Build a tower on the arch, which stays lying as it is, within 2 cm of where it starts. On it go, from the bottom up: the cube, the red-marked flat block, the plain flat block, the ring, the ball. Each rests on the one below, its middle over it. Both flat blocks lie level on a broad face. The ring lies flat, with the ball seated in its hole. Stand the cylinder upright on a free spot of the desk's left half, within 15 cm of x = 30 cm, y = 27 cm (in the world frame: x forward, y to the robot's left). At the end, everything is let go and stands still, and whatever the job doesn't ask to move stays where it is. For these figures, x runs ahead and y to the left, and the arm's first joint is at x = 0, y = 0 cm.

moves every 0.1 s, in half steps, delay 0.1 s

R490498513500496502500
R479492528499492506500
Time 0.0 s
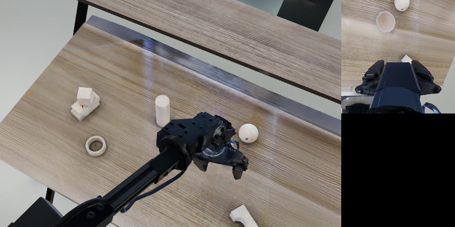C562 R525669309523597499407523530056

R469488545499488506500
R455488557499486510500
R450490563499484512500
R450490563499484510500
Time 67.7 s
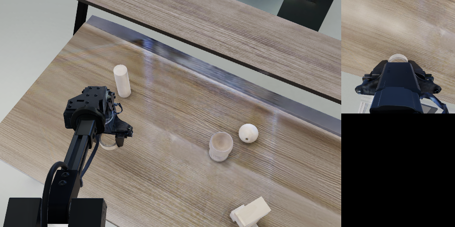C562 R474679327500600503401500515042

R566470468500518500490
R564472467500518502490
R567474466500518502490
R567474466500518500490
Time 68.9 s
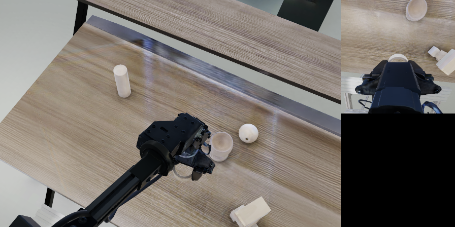C562 R511668307501600502408500538042

R567484464500520500490
R565488461500518502490
R567490462500518504490
R567494462500518502490
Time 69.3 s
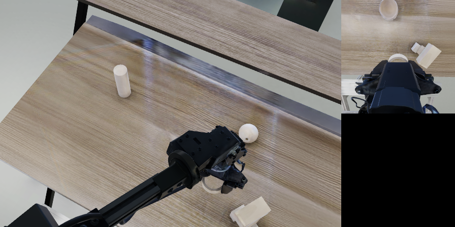C562 R524665300502600502411501546042

R565496463500518502490
R539498474500514502490
R533508478502510502490
R533512480502508502490
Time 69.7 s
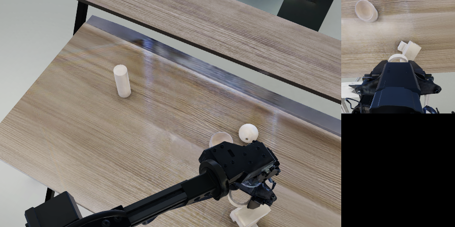C562 R532666295501600501415500552042

R535512480500512502490
R526506487502508502490
R515510496
R508516499
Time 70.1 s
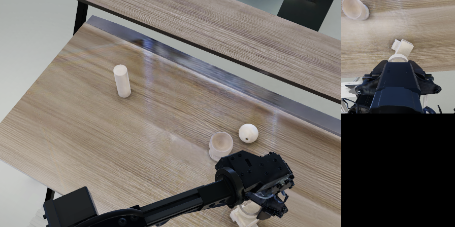C562 R536668292499600500417499555042

R506516503
R504514500
R504514500
R504514500
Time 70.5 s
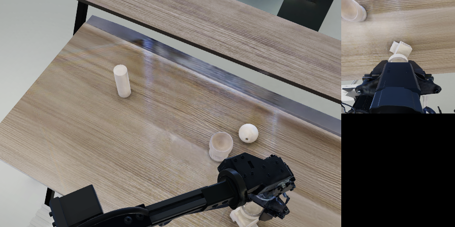C562 R537671292500600501417500555042

R504516500
R504510500
R502504500
hold
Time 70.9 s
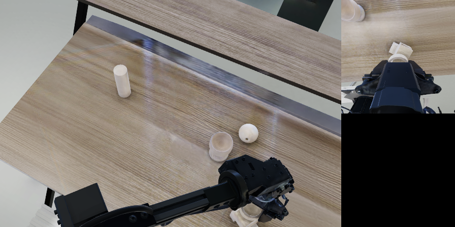C562 R537673292500600500417500555042

hold
hold
hold
hold
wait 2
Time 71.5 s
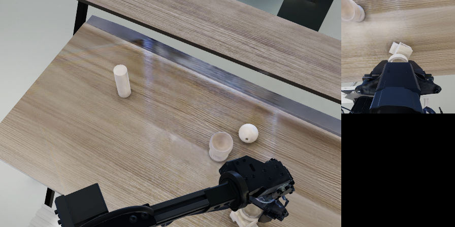C562 R537673292499600501417499556042

hold
R502506500
R502510500
R502514498
R500514498
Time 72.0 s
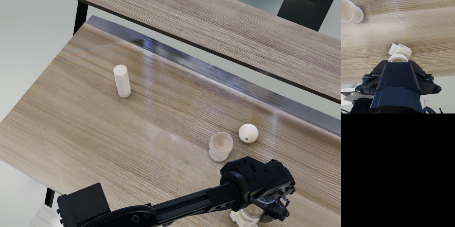C562 R538674292500600502417499556042

R498510498500500500515
R498504498500498500515
R498502498500498500510
hold
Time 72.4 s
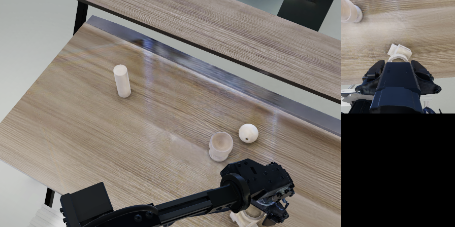C562 R538676292500600502417499555055

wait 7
R500482500500500498500
R500464502503500494500
R502456500
R502448500
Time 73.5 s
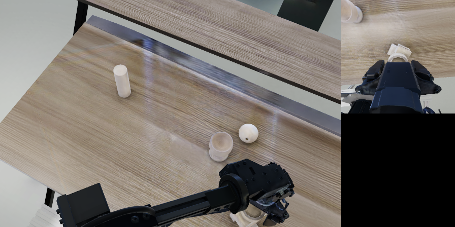C562 R539672292502600503417501555055

R503454525
R505462547
R505480561498498502500
R502496571496496503500
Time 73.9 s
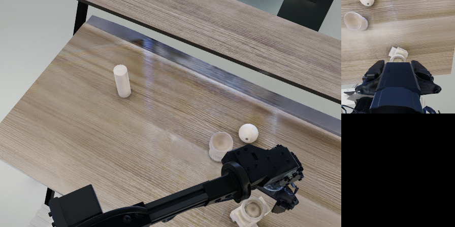C562 R541664298505600504417502556055

R501508575496494503500
R501510575496494503500
R499512572496496503500
R500516570496496502500
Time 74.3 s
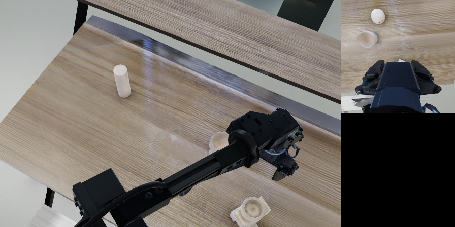C562 R543665312504600504417501555055

R500518570496494503500
R500522570494494503500
R500526568494496501500
R498530566494496503500
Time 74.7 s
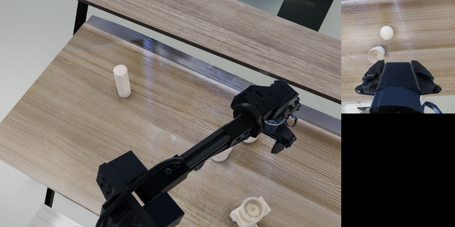C562 R544668326503600504416500554055

R499536562494496503500
R499540558494496501500
R496528536494498501500
R495530524
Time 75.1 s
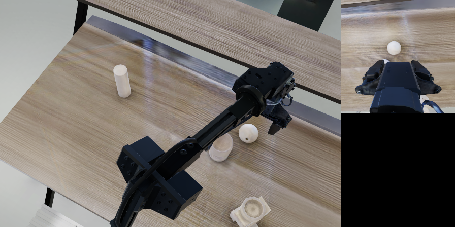C562 R545675337501600503415499552055

R498534518
R500536518
R496524514
R499520510
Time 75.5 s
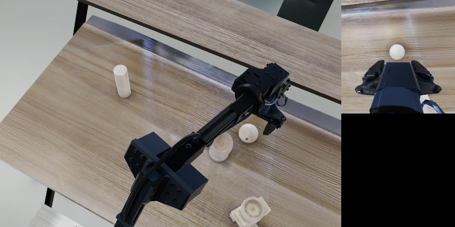C562 R544681338498600500415498552055

R499518506
R500518504
R500516504
R498518502
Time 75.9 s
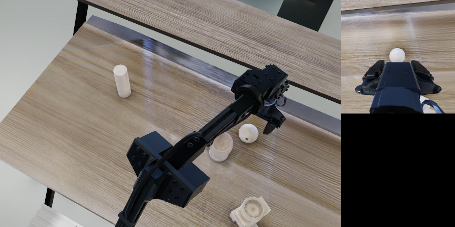C562 R545683339500600502415499552055

R496518502
R496520502
R498512502
R496508502
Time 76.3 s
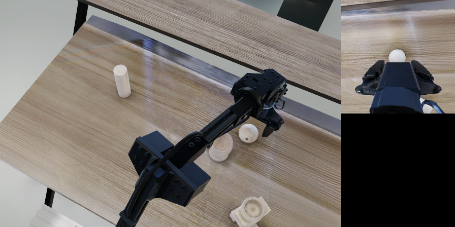C562 R545686339499600501415499552055

R498502502
R498502504
R498502504
hold
hold
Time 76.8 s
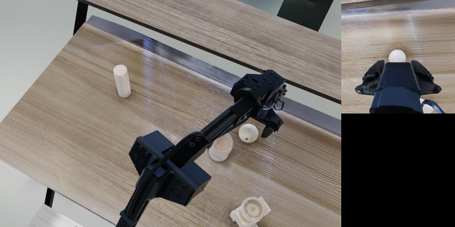C562 R545686339500600501415499553055

hold
hold
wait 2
R500516498
R500528498
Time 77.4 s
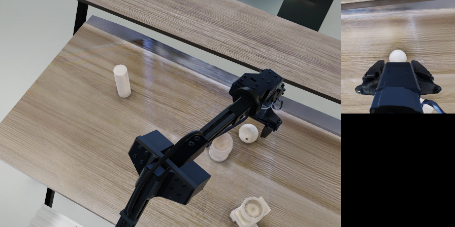C562 R545687340500600501415500552055

R500532498
R500528498
R500522498
R500518498
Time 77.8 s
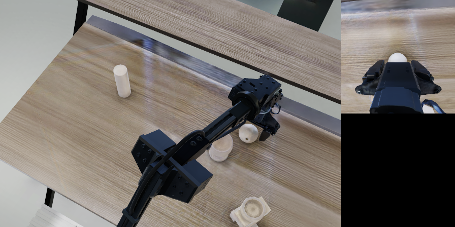C562 R545692340500600501415500552055

R500516498
R500518498
R500518498
R500514498
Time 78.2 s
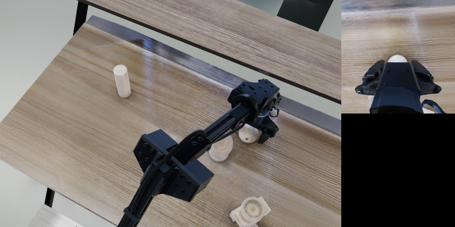C562 R545695340500600501415500552055

R500508498500500500477
R500504498500500500477
R500502498500500500488
R500502498500500500491
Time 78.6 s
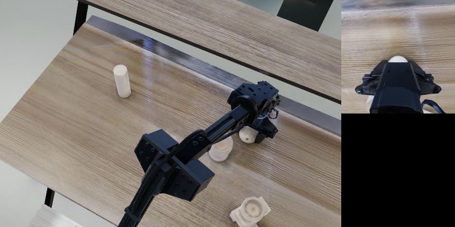C562 R545696340500600500415500552041

R500500500500500500491
R500500500500500500491
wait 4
R504476502502500498490
R509452507
R507444507
R505446505
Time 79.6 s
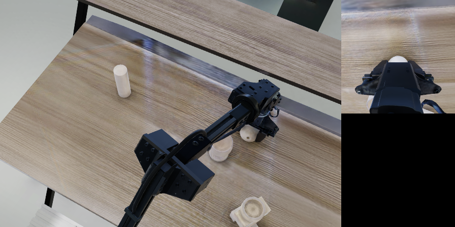C562 R545693341501600501415500552041

R501434490502502498490
R499418478
R496408451502504498490
R494410429502506498490
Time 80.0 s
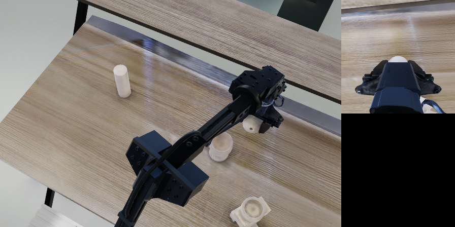C562 R544679338502600502415500553041

R495428423500508500490
R498440429500508500490
R496452431500508500490
R494458431500506500490
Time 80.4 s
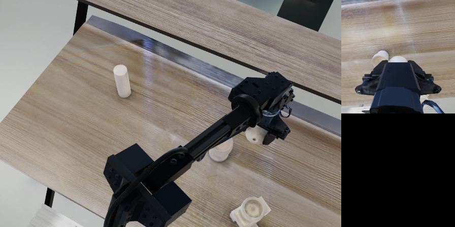C562 R542669325502600502418500557041

R494460429500506500490
R495462427500506500490
R493466425500506502490
R493470425500508502490
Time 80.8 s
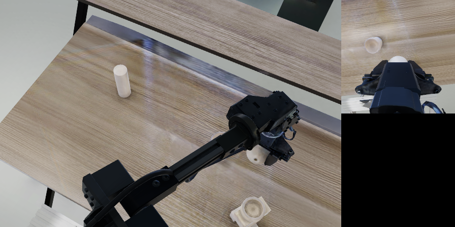C562 R541663311501600501420500559041

R493476425500508500490
R491480426500508500490
R494484451500506500490
R497498459
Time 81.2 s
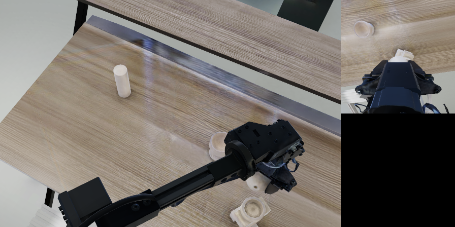C562 R539660299501600501422500563041

R495510461500504502490
R497512459
R501502474
R503506490
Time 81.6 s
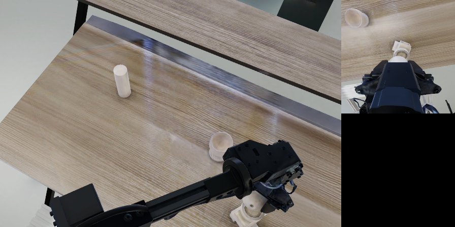C562 R537663293497600499423498564041

R506512497
R504514498
R504512498
R504510498
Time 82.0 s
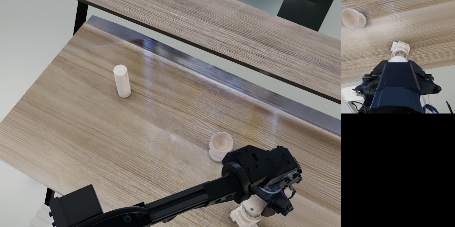C562 R538665293499600500423499564041

R504512498
R504514498
R504508498
R502502496
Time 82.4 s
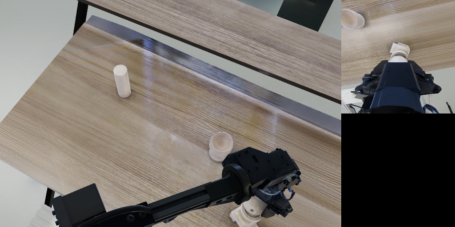C562 R538668293499600500423499564041

hold
hold
hold
hold
hold
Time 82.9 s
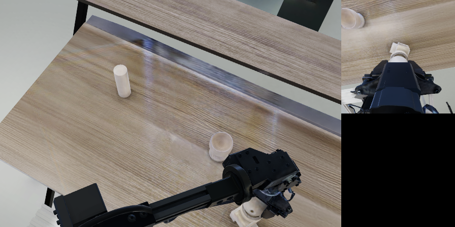C562 R538668293499600500423499564041

hold
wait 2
R502506502
R500512502
R498516500
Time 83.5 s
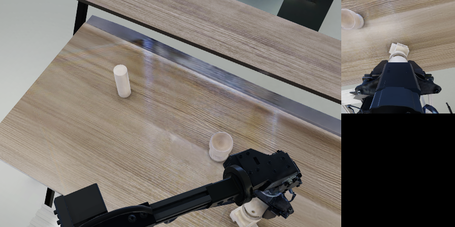C562 R539668293500600500423500564041

R498516500
R500512500
R498508500502500502516
R498504500502500502516
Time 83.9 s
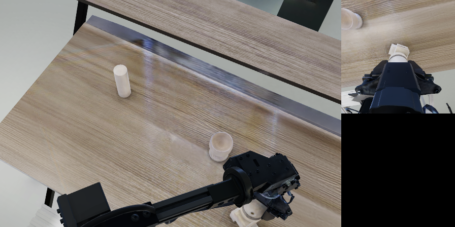C562 R539671293500600500423500564045

R498502498500500500510
hold
hold
hold
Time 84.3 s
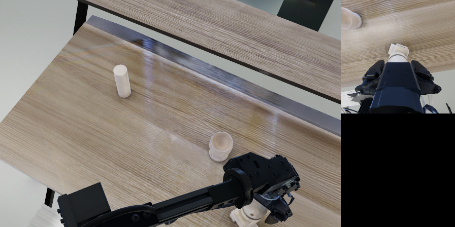C562 R539671292500600500423500564055

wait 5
R504482502502500496500
R509462505503500490500
R506444503503500494500
R504426502
R493426511500496500500
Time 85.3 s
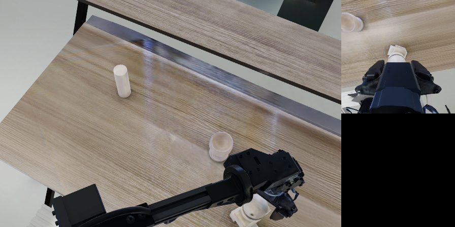C562 R541663293504600502423502564055

R485430522498490502500
R478448534498486502500
R473466543500482502500
R471476537500482504500
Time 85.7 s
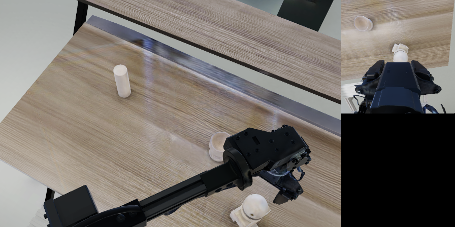C562 R538653298502600502419501558055

R481484524498488502500
R484490520498492502500
R482494520498492502500
R482494520498490502500
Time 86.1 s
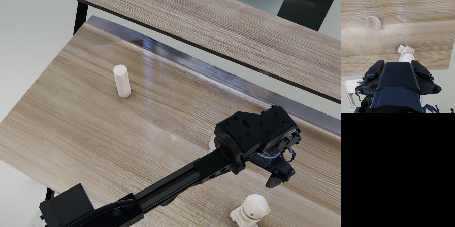C562 R535651302501600501415500552055

R484494518500490502500
R486494516500492502500
R486496514498494502500
R486494512498494502500
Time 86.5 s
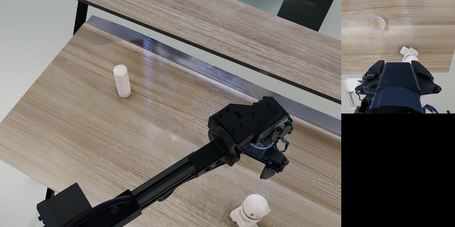C562 R533650305501600501412500548055

R486494512498494502500
R491496509
R493496505
R494496501
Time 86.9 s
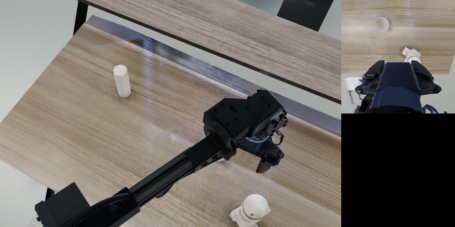C562 R532650306501600501411500546055

R494496501
R496496502
R496498502
hold
hold
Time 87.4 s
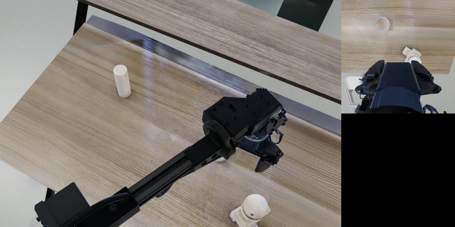C562 R531649307500600501411500545055

hold
hold
hold
hold
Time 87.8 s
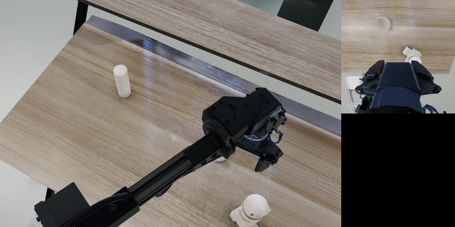C562 R531649307500600501411500545055

hold
hold
hold
hold
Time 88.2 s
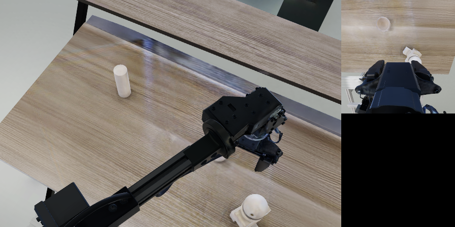C562 R531649307500600501411500545055

hold
hold
hold
hold
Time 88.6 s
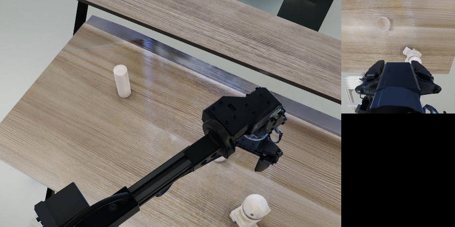C562 R531649307500600501411500545055

done
